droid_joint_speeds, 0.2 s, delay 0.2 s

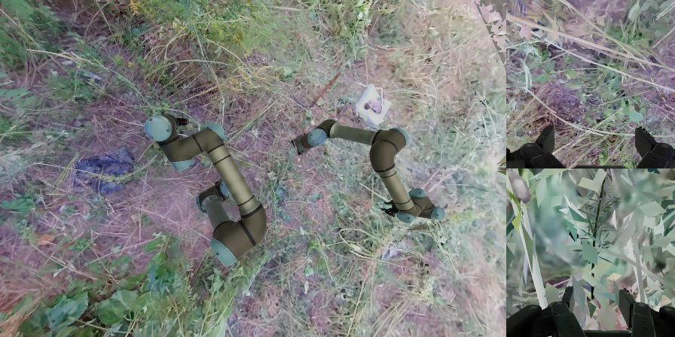R joints -83 -57 62 -95 -90 -192, -695 -571 231, 0 0 -100, -34 94 0, 53. L joints 92 -113 109 -110 -100 20, 419 449 396, 40 -15 -91, 34 94 0, 87. Camera 64 443 1243, -3 -26 -97, -48 -84 24

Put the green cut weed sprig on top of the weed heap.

[0.00, 0.01, 0.00, 0.00, 0.00, 0.00, 0.40, 0.00, 0.00, 0.00, 0.00, 0.00, 0.00, 0.00]
